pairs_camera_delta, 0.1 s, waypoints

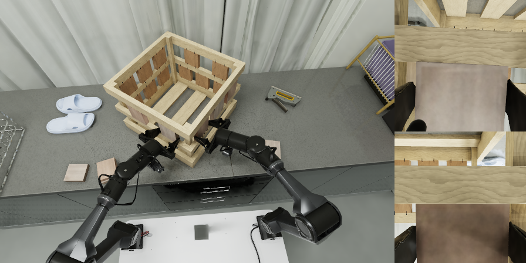R 21 -3 788, -79 -26 55, -54 73 -42, 77. L -108 14 784, 53 -52 67, -83 -47 30, 77. Camera 882, -2 -51 -86

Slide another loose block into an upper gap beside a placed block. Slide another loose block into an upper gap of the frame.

R: position x=+1 y=-1 z=-1 rotation rx=+0.2 ry=+0.7 rz=+0.1 grip=+13 | L: position x=-1 y=-1 z=-1 rotation rx=+0.1 ry=-0.4 rz=-0.8 grip=+13
